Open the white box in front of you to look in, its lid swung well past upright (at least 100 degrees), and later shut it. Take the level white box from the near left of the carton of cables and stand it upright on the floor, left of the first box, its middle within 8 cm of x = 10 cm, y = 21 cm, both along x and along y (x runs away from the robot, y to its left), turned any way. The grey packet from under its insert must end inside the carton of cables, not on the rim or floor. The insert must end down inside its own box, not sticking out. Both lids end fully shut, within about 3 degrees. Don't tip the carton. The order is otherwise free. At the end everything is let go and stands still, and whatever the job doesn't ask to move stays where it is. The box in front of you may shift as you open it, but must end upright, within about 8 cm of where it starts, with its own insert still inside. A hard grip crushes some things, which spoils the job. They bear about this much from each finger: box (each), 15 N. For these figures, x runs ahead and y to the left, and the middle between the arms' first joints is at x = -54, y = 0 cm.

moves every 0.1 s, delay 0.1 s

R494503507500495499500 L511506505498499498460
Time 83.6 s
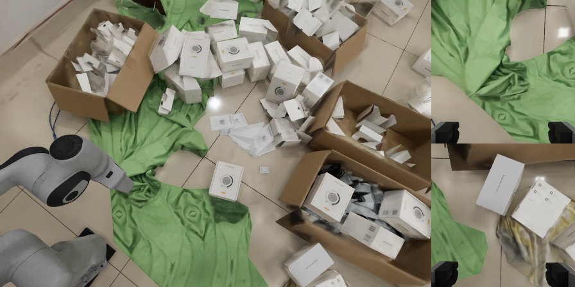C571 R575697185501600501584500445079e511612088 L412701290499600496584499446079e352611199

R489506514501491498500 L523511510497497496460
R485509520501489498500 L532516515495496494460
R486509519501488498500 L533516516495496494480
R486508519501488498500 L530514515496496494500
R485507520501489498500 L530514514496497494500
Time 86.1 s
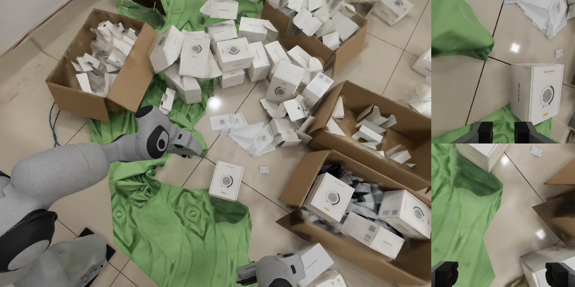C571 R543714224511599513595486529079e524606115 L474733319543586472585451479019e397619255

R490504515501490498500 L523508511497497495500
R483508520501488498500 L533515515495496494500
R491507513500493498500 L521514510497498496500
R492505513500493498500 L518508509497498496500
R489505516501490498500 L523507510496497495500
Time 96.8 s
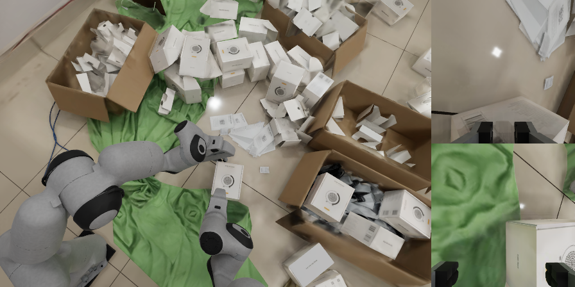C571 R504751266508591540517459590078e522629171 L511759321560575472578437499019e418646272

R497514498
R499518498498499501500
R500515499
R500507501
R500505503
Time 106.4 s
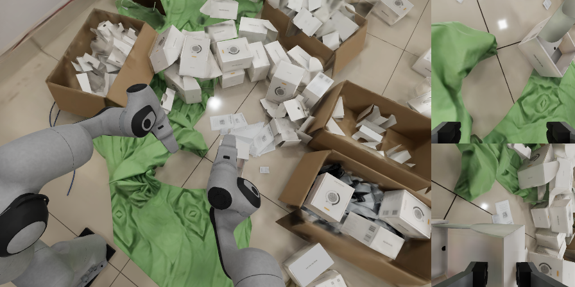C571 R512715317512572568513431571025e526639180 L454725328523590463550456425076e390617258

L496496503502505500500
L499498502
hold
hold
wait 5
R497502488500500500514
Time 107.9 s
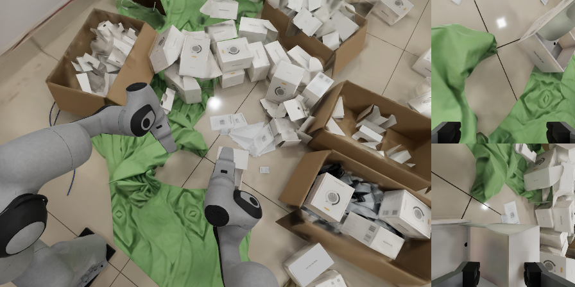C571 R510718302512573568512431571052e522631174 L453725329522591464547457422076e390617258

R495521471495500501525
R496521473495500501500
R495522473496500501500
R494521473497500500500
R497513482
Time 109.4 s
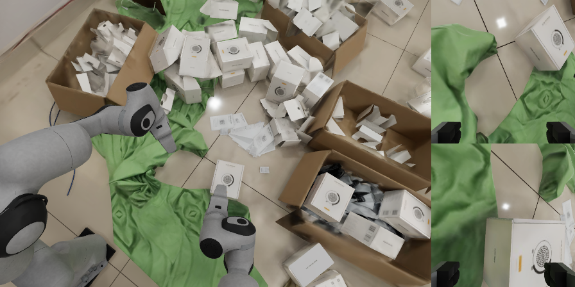C571 R504751272510584553515446583076e512632173 L453724329522591464547457422076e390617258

R498521496494500501500
R499518494493500501500
R497508484496500501500
R495499476
R496477471
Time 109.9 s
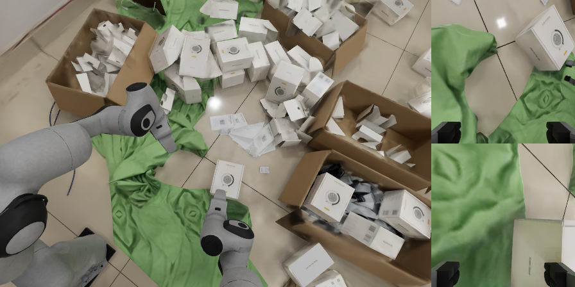C571 R503758265508588546516453587076e516632173 L453725329522591464547457422076e390617258

R500463473
R506462480
R505473485
R500491494
hold
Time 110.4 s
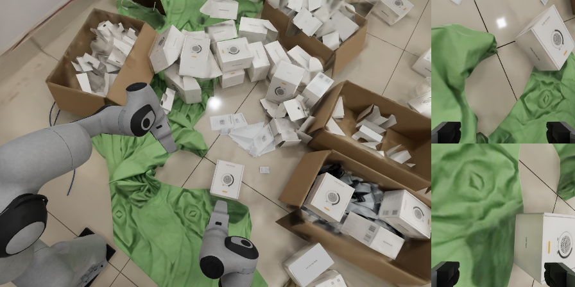C571 R504743256508588547516453587076e518621162 L453725329522591464547457422076e390617258

R500502502
R500501502
R500500502
hold
R504497500499504501500
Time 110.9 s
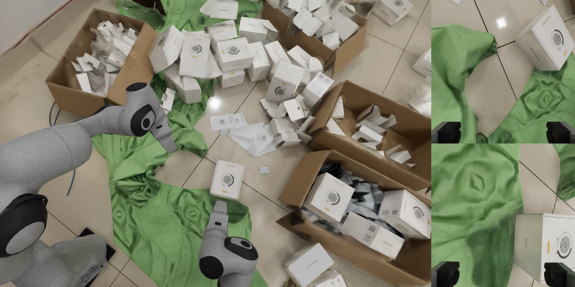C571 R504743256508588547516453587076e519620161 L453725329522591464547457422076e390617258

R508493500499509503500
R512487498498514504500
R514485496498517505500
R514484497497518505500
R514485497498517506500
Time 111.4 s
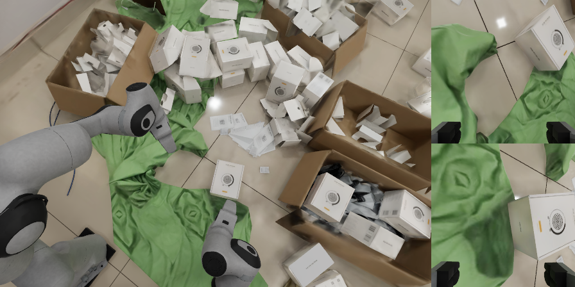C571 R510738256513590541542457580076e522617156 L453725329522591464547457422076e390617258

R514485497498517506500
R514485496498517505500
R514485497497518505500
R513485497498518506500
R514485497498517506500
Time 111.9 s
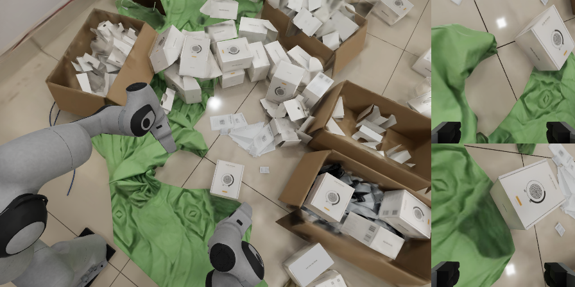C571 R518730255516593533570466562076e525614150 L453725329522591464547457422076e390617258

R515486497498517505500
R514485497497518505500
R513485498498518506500
R513484498498518506500
R514485498498518506500
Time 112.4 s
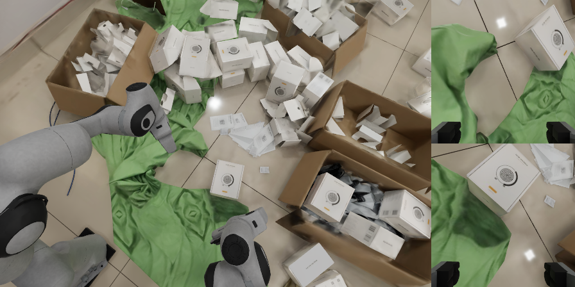C571 R526723254515596525590476536076e526612145 L453725329522591464547457422076e390617258

R514485498498518505500
R514485499498517505500
R515486498498518505500
R515486499498518505500
R515488499498518505500
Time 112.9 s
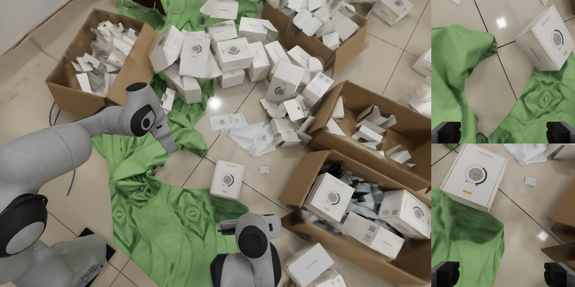C571 R534716254513598517599486504076e528610142 L453725329522591464547457422076e390617258

R515489499499518505500
R516489500499518504500
R515489500499518504500
R515490500499518504500
R516491500499518504500
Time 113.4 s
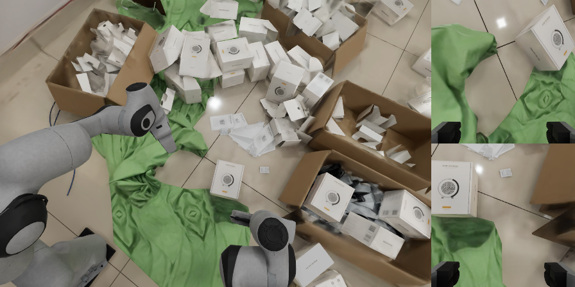C571 R542711254509599511595495471076e529610141 L453725329522591464547457422076e390617258

R517492500499519504484
R516492502499518503484
R516494502499518503494
R517496503499519503509
R518496503499519503500
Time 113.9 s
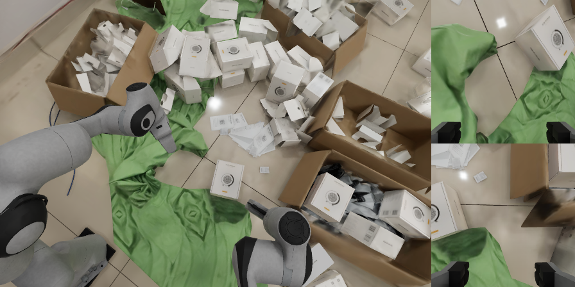C571 R550707254506600507580500439059e531610142 L453725329522591464547457422076e390617258

R518496503499518502500
R517497503499518502500
R517498503500519502500
R518499504500519501500
R518499504499519501500
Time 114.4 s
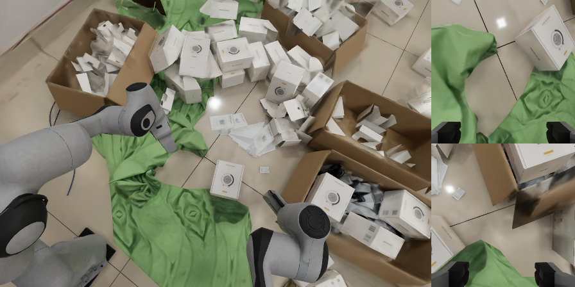C571 R560706256504600505554502416059e533612145 L453725329522591464547457422076e390617258

R518500504499519501500
R519500504499519501500
R519501504500518501500 L507497490503502499500
R518500504500518501500 L514494481506504497500
R517500504500517501500 L520491471509504496500
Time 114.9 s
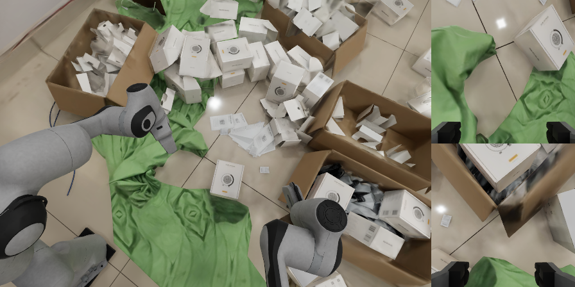C571 R570706258503600503521503402059e535613149 L456723325522591466543460419076e389616255

R515500503499515501500 L519491471509504495500
R512500503499512501500 L515494476508504496500
R511500503499512500500 L516494476508505496500
R512500503500513500500 L518493474509505496500
R512500503500512500500 L518492473508504496500
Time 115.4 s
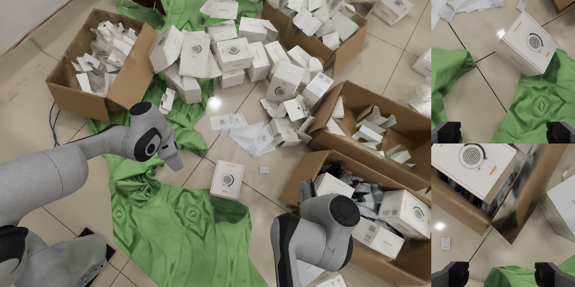C571 R576707259503600502496502400059e536615152 L466719312527594479533470410076e387611244

R513500503499512501500 L517492473508505496500
R513500503499514501500 L517492475509505496500
R513500504500513501500 L517493475509504496500
R513500503500512500500 L517493473508504496500
R513500503499513501500 L518493474508505495500
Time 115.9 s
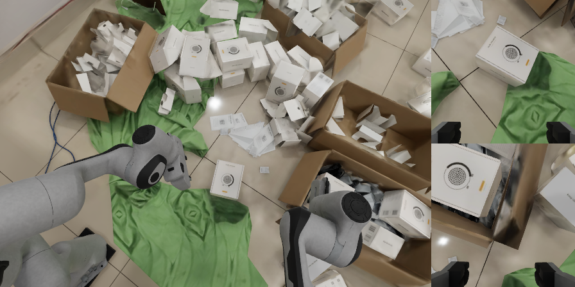C571 R583707261501600501473501404059e538617155 L475715299533594491523482404076e384608236

R512500503499512501500 L518492475508505495500
R511500503500511501500 L515494477508504496500
R509500502500510500500 L511495482506503497500
R508499501500508500500 L510495485505503498500
R507499502499506500500 L508496487504502498500
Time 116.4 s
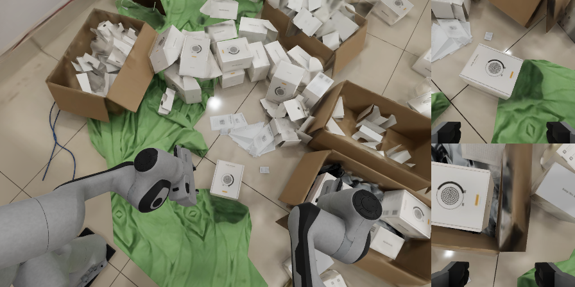C571 R588707262500600500455501411059e539619158 L484712288539592499514493401076e383608231

R506500501500505500500 L506497490504501499500
R503500501500503500500 L503498494
R502500500500503500500 L502498495502501500500
R503499501500503500500 L503498496
R504499501500503500500 L504498493502502499500
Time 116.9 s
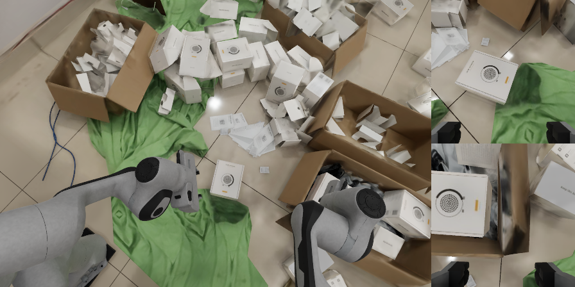C571 R590708262500600500449500414059e539620159 L486711285540591502512497401076e383607229

R504499501500503500500 L504498493
R503500500499503500500 L503498494502501499500
R503500500499503500500 L502498495502501499500
R502500501 L501499497
hold
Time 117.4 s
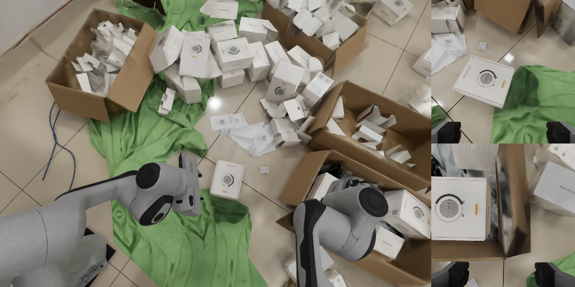C571 R591708262500600500445500416059e540621160 L488710282542591504510499401076e384607229

hold
hold
R504505496497500502500 L511506495500502498500
R508512492493500505500 L524513489500504496500
R512516491491500506500 L533519486499505495500
R512516493492501506500 L533519488499505495500
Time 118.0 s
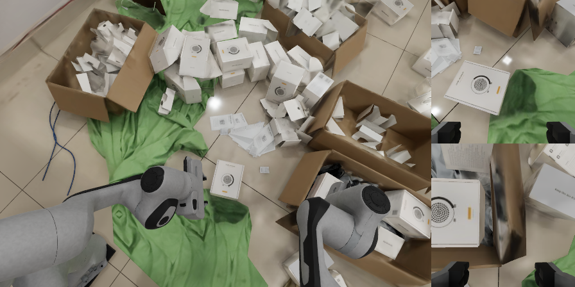C571 R594712259494599491445489417059e542623163 L496715278546589502505499400076e388609231

R509514493492500506500 L530515490499505495500
R506509495495500504500 L520509492500503497500
R508509496494500504500 L521511491500503497500
R507511493493500505500 L525512490500504496500
R511515492491500506500 L533517487499505495500
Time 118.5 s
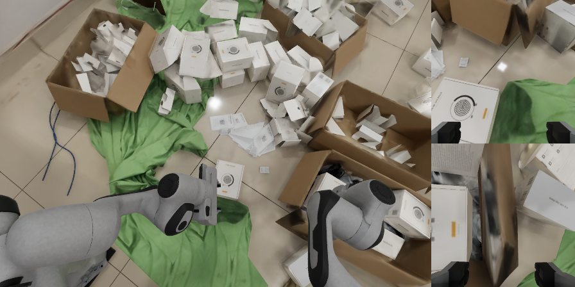C571 R598718255485597478447474420059e546629169 L508721273551586497498498400076e399614238

R509511496495500504500 L522513493499503496500
R504508498496500503500 L520510494499503497500
R502508497496500502500 L524510491499504496500
R505514495495500503500 L533517485499505495500
R506511497497500502500 L523514492500503496500
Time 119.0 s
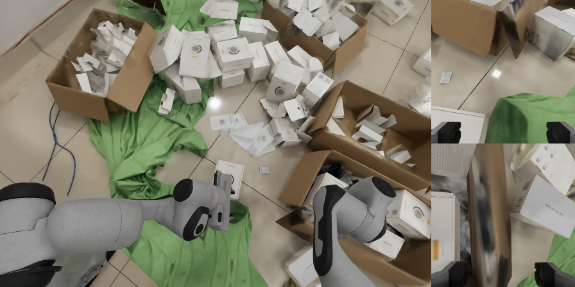C571 R601725253479593470448463423059e550635173 L521729267557582492490497401076e409621245

R502506499 L520511494500503497500
R499504501 L524510490499505496500
R499509500 L532517486499505495500
R501508500 L522514493499503496500
R501503500 L521510493500503496500
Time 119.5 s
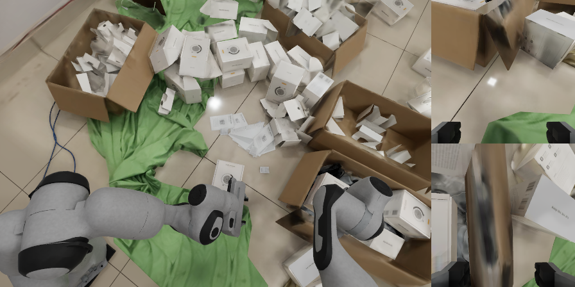C571 R601729253478592468449462423059e551638175 L533737263561578488483497401076e419632253

L525509490499505496500
L533517487499505495500
L523514493500503497500
L521510493500503496500
L524509489500505496500
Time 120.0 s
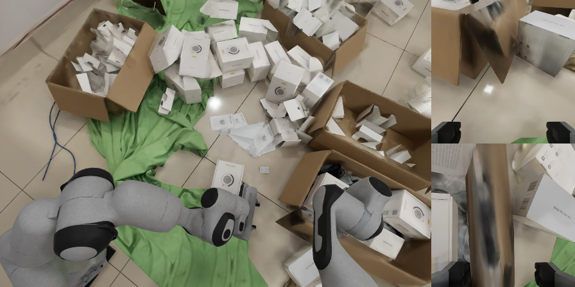C571 R601729253478593469449462423059e551638175 L544742258565574483476498403076e426643259

L532517487499505495500
L523514493499503497500
L522510492499503496500
L525510490500504496500
L531517488499504496500
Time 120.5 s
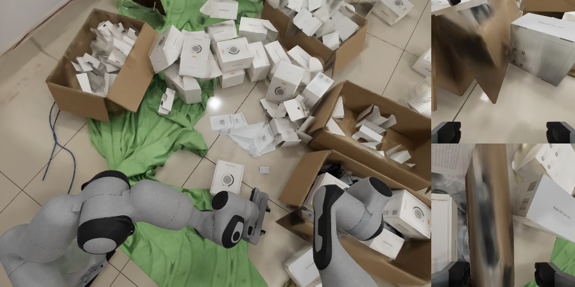C571 R601729253478593469449462423059e551638175 L557748252568569477469499405076e432654260

L521513493500503497500
L516508495
L513508497
L516513494
L514511494
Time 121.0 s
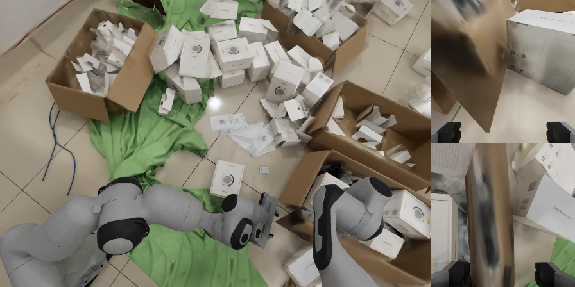C571 R601729253478593469449462423059e551638175 L565755249569567475466500406076e438664258

L508504498
L505503499
L504505497
L505506494
L505504495
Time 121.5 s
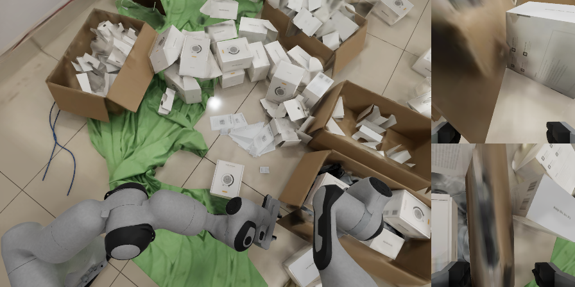C571 R601729253478593469449462423059e551638175 L568758247569567475466500406076e441668255

L502502496
L498501495
L497500494
L498499496
L499499497
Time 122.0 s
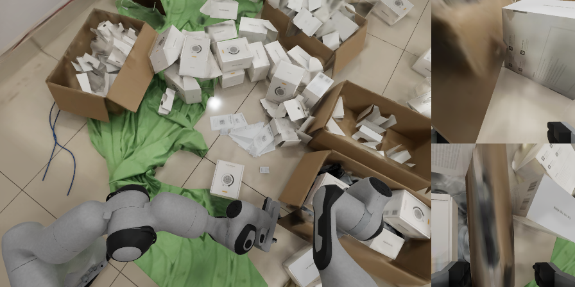C571 R601729253479593469449462423059e551638175 L568759246570567475467500406077e441669254

L499499497
L499499497
L500499497
L500499498
L500499498
L500499498
R500502500 L500499498
R499504499 L500499498
R499505498 L500499498
R499506499 L500499498
R500505499 L500499498
R500504500 L500499498
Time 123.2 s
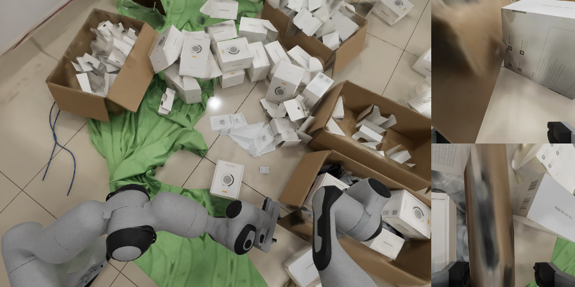C571 R601730252478593469449462423059e551638175 L568759245570567475466500406077e441669254

R503504505501500499500 L500499498
R507504511503500498500 L500499498
R513505519504500497500 L500499498
R515505522504500497500 L500499498
R510505515 L500499498
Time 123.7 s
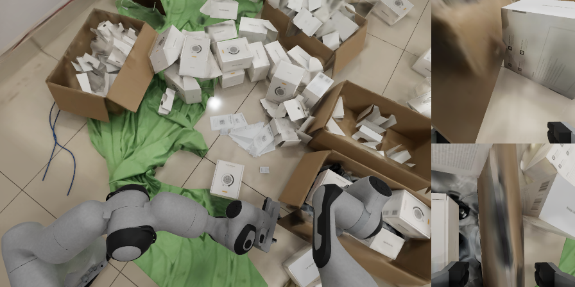C571 R605731258482595474447468421059e552640177 L568759245570567475466500406077e441669254

R507506512502500499500 L500499498
R507504513502500499500 L500499498
R509504515503501499500 L500499498
R507504511 L500499498
R506503508501500500500 L500499498
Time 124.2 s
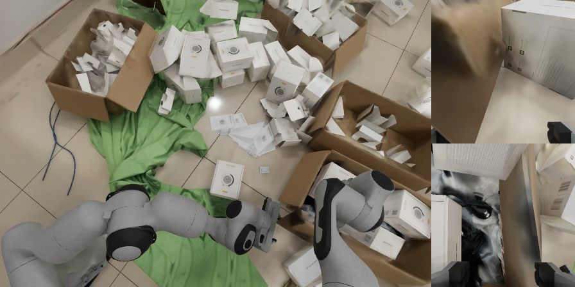C571 R609731264484596477446472420059e554645180 L568759245570567475466500406078e441669254

R505503508501500499500 L500499498
R505503508 L500499498
R504503507501500499500 L500499498
R505503507
R504503507501500500500
